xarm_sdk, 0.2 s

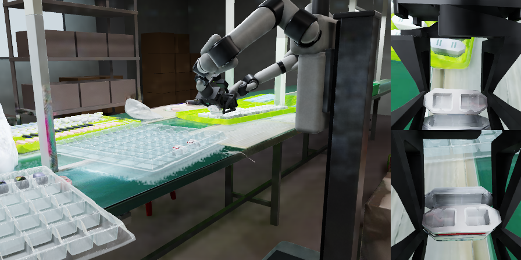R 416 10 73, -1 88 -48, 100 1 0, 63. L 417 23 98, -2 -70 -71, -100 -2 5, 60. Camera -451 1287 304, 60 -77 -20, -79 -61 -1
right.set_servo_cartesian([416.0, 10.4, 73.2, -179.4, -61.6, 89.9])
right.set_gripper_position(593)
left.set_servo_cartesian([416.5, 22.8, 97.6, 176.0, -44.5, -86.0])
left.set_gripper_position(564)

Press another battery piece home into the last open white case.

right.set_servo_cartesian([417.4, 13.6, 77.3, -180.5, -61.8, 90.8])
right.set_gripper_position(209)
left.set_servo_cartesian([413.8, 22.9, 96.5, 175.4, -44.4, -85.8])
left.set_gripper_position(176)
